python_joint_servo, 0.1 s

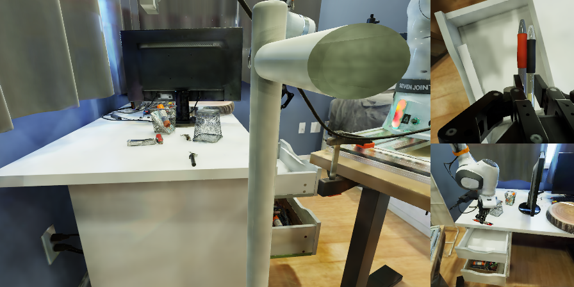R joints 40 13 -10 -150 39 154 34, 336 213 90, -18 17 -97, 63 78 2, 20. Camera -286 789 250, 84 -45 -31, -48 -88 0
arm.servo_j([0.695, 0.229, -0.168, -2.610, 0.677, 2.680, 0.596])
arm.gripper.move(0.020)

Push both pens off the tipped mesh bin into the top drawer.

arm.servo_j([0.619, 0.381, -0.069, -2.579, 1.000, 2.805, 0.519])
arm.gripper.move(0.000)
